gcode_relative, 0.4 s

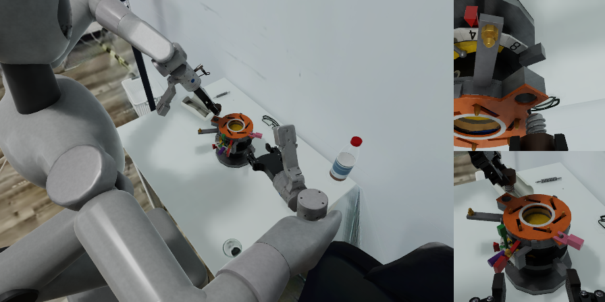R 400 -243 270, 31 90 -31, 94 -33 0, 49. L 445 35 210, 46 -12 -88, 26 97 0, 27. Camera 21 -565 878, 39 49 -78, 78 -63 0

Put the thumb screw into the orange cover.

T1 G91 G1 X0.0 Y0.0 Z0.0 A0.0 B0.0 C0.0 S49.9
T2 G91 G1 X-5.6 Y-6.1 Z-5.5 A-0.1 B0.2 C-0.5 S0.0
